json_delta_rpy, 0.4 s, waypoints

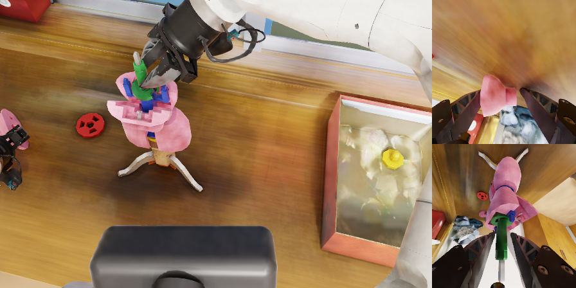R 425 107 333, -17 68 -71, -97 -26 -2, 34. L 475 487 21, 71 18 -68, -50 81 -31, 66. Camera 0 -25 854, 49 2 -87, 2 -100 -1

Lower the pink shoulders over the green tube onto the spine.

{"right": {"position": {"x": 0.0, "y": 0.5, "z": 0.3}, "rotation": {"roll": 0.4, "pitch": -0.4, "yaw": -0.1}, "grip": 0.00}, "left": {"position": {"x": -0.5, "y": 0.0, "z": -0.6}, "rotation": {"roll": 0.0, "pitch": 0.0, "yaw": 0.1}, "grip": 0.13}}
